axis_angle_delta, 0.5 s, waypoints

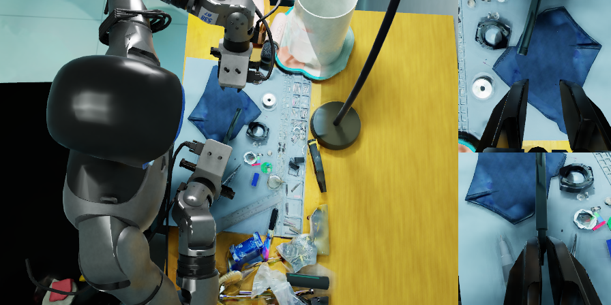R 128 65 62, 19 71 -68, 95 -31 -5, 6. L 146 212 97, -6 -41 -91, -100 6 4, 26. Camera 165 -155 915, -2 27 -96, 100 6 0

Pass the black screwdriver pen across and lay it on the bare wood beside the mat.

right position: 0.3 1.4 0.4; rotation: -0.03 -0.44 0.90 2.7; gripper: 0.0
left position: 0.2 -0.3 -0.1; rotation: 0.34 -0.25 -0.91 4.5; gripper: 2.5
